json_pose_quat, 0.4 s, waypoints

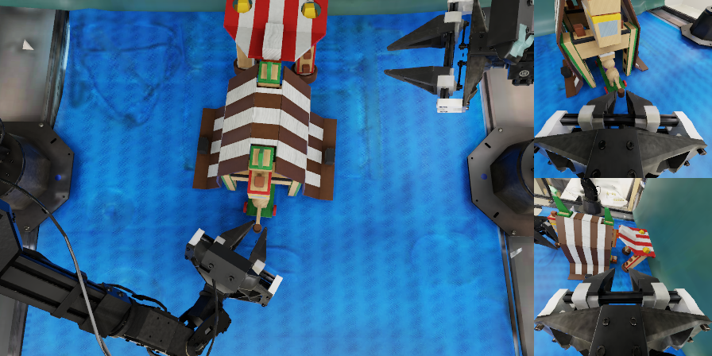R 145 -182 185, 18 89 -43, 97 -10 20, 29. L -100 27 51, 75 -44 -50, -50 -87 2, 14. Camera -138 9 678, 20 0 -98, 1 -100 0
{"right": {"position": [0.145, -0.182, 0.185], "rotation": [0.291, -0.589, -0.605, -0.450], "gripper": 0.029}, "left": {"position": [-0.100, 0.027, 0.051], "rotation": [0.138, 0.838, -0.217, 0.481], "gripper": 0.014}}

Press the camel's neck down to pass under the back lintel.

{"right": {"position": [0.142, -0.200, 0.135], "rotation": [0.307, -0.599, -0.628, -0.392], "gripper": 0.030}, "left": {"position": [-0.099, 0.028, 0.045], "rotation": [0.134, 0.837, -0.220, 0.484], "gripper": 0.011}}
